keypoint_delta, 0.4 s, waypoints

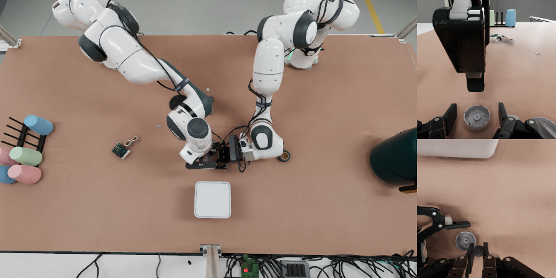R -40 1009 273, -1 100 0, -100 -1 -5, 17. L -16 1047 275, -94 34 -4, -5 0 100, 61. Camera 1061, -1 94 33, 100 1 0

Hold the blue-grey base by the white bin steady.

R502503501484499498517499500 L501500499501500461497500539
